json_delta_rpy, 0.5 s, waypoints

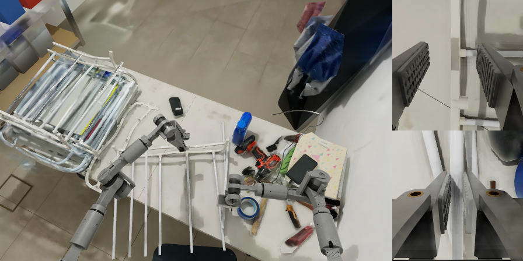R 369 -119 51, 14 -1 -99, -5 -100 0, 10. L 635 92 157, 16 -30 -94, -98 -13 -13, 42. Camera 74 31 1307, 49 1 -87, 6 -100 2

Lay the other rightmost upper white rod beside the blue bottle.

{"right": {"position": {"x": 30.5, "y": -1.4, "z": -0.3}, "rotation": {"roll": 0.0, "pitch": -0.1, "yaw": -0.2}, "grip": 0.00}, "left": {"position": {"x": -2.4, "y": 4.5, "z": 13.7}, "rotation": {"roll": -0.6, "pitch": 0.1, "yaw": 0.1}, "grip": 0.55}}
